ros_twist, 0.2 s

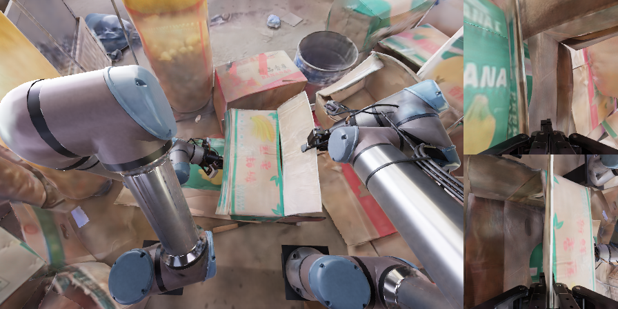R 374 -229 380, 1 58 -82, 3 82 58, 5. L 397 10 134, -3 -82 -58, -2 -58 82, 0. Camera 82 0 945, 42 3 -91, 3 -100 -1

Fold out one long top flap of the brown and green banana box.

right_twist: {linear: {x: 0.000, y: 0.000, z: 0.000}, angular: {x: 0.00, y: 0.00, z: 0.00}}
right_gripper: {position: 0.000}
left_twist: {linear: {x: -0.002, y: -0.040, z: -0.033}, angular: {x: 0.00, y: 0.00, z: 0.00}}
left_gripper: {position: 0.000}
